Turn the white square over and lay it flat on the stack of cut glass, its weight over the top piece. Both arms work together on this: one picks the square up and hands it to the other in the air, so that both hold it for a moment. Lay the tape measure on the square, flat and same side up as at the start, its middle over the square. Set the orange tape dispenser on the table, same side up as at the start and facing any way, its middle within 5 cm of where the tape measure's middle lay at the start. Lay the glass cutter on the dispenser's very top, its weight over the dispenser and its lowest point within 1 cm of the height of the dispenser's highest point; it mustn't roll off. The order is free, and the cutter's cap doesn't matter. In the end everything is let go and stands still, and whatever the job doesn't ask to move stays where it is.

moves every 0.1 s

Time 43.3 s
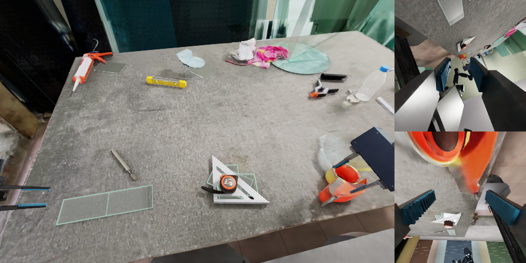C551 R622645316464593494521502402080e660609264 L414610288586547519504457590030e366624232 E489552

R555498497499497497500e522474486
R541498498e519477487
R530499498500499498500
R515500499
R503499500
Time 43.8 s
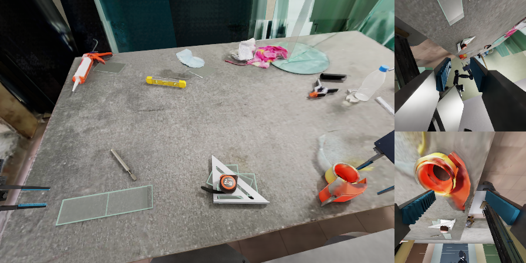C551 R639645315467594492524500403080e667602259 L414610288586547519504457590030e366624232 E489552

hold
hold
R500510499500503501500
R499521498500505501500
R496524497500504500500
R494523497500503500500
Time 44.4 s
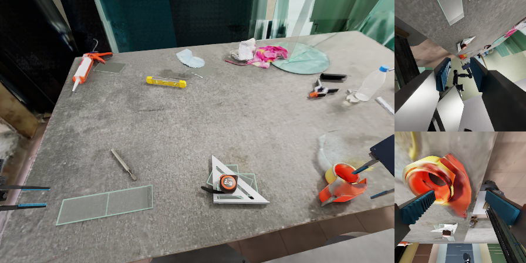C551 R638653314466594494518500402080e665605256 L414610288586547519504457590030e366624232 E489552

R494521498
R493519499
R495514499500500500484
R497509499500500500484
R498504499500500500460
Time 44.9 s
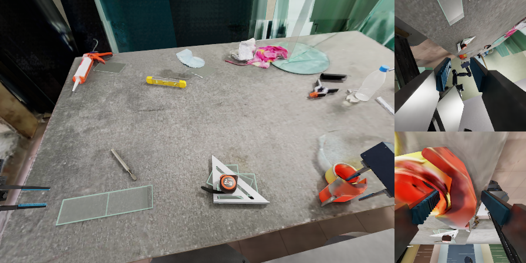C551 R636660313466594495517500401056e662608253 L414610288586547519504457590030e366624232 E489552

R499500500500500500460
R500500500500500500460
R500500500500500500460
R500500500500500500460
R500500500500500500460
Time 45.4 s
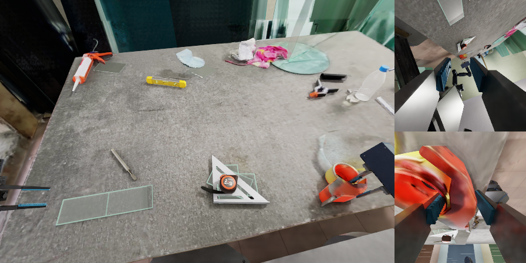C551 R636660313466594495517500401044e662608253 L414610288586547519504457590030e366624232 E489552

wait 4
R500483500
R500466500
R485460503500501500490
R469459505500502500490
R454476506501503500490
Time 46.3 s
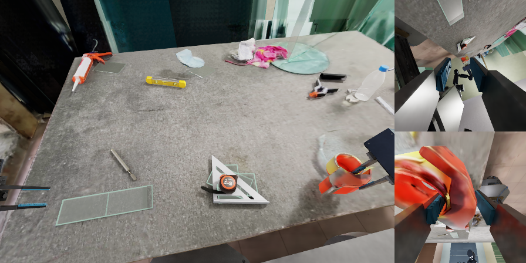C551 R626644315466594496513500401044e663606261 L414610288586547519504457590030e366624232 E489552

R444492508501504500490
R440498507500505501490
R440498508500505501490
R440498509500504500490
R440499508501504500490
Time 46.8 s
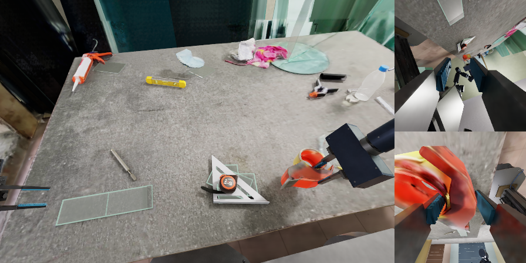C551 R594643318466594499502500400044e652611276 L414610288586547519504457590030e366624232 E489552

R439498509501505500490
R439499508500505500490
R440498508501504501490
R439498507500504501490
R438498508500505500490
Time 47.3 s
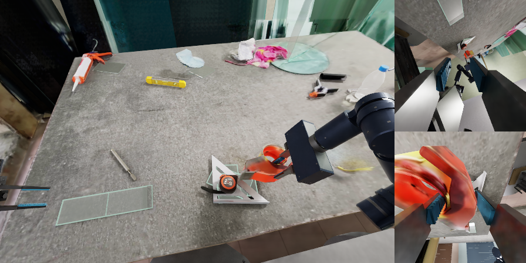C551 R561642322466594503492501400044e630616294 L414610288586547519504457590030e367624232 E489552

R439497508501505500490
R440498508501505500490
R439498508500505501490
R438498507500505501490
R439498507500505500490
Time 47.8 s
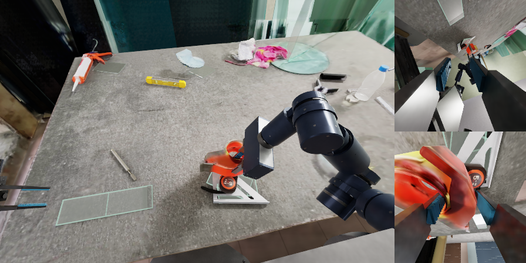C551 R528642327466594507481501402044e603615304 L414610288586547519504457590030e367624232 E489552

R440498507500505500490
R439498507500505500490
R439498507500505500490
R439498506500505500490e447486497
R439497507501505500490e447484493
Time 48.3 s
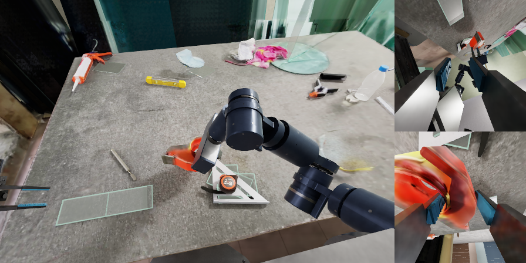C551 R496641331467594511470501405044e576608306 L414610288586547519504457590030e367624232 E488552

R438498505500505501490
R441505507500505500490
R441509506500505500490
R464521503
R488532500
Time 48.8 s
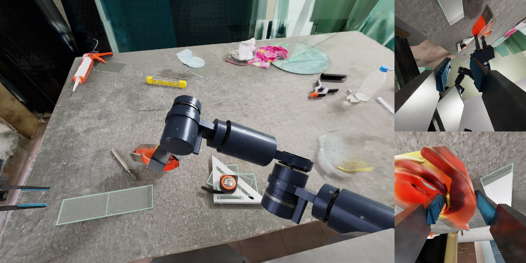C551 R469646333467593514463501407044e556598302 L414610288586547519504457590030e367624232 E488552

R497520499
R500505500
hold
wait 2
R498510499
R497520499500499499490
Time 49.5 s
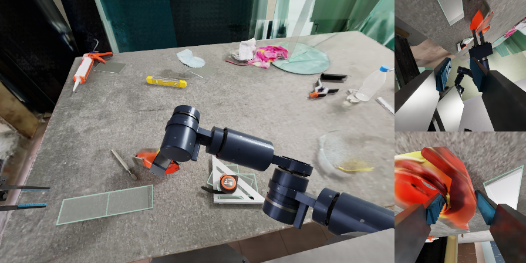C551 R469655334468594514463501407044e556601300 L414610288586547519504457590030e367624232 E488552

R499517499
R499510499
R500506500
R500505500e504498505
R500503500500500500526e503497505
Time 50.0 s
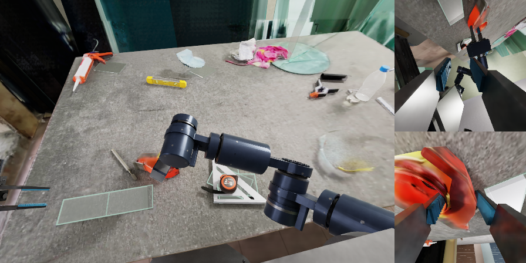C551 R469660333469594513464501407047e556602300 L414610288586547519504457590030e367624232 E488552

R501500501500500500526
R500499500500500500518
hold
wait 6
R506484498 L502507508501502505506
R512467496 L504514517501504510506
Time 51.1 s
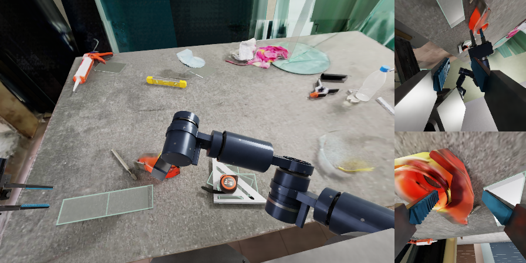C551 R470655333469594514464501407069e558601301 L415612289584552517508457590035e366622235 E488552

R531466501499500498500 L506523529501506516500
R548470505498500496500 L507531538501509521500e492478536
R556478509498500494500 L508533542501510523500e494474540
R559484513498500494500 L509534543501510524500
R559484512497500494500 L508533545502510525500
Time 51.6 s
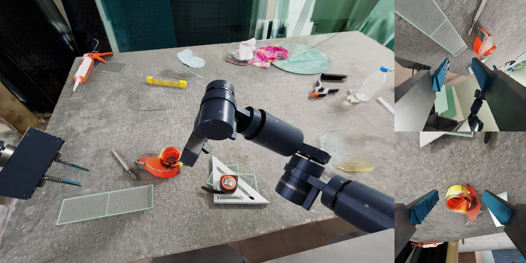C551 R497642336477597510464501407069e570601309 L419630311558581505540466585036e367611255 E489552

R559484511497500494500e519505506 L508534545502510525500
R547488509498500495500e512506501 L509533545501509524500
R537491506498501496500 L509533545501509524500
R519495504 L508531544502510524500
R504499501 L507530542502510523500
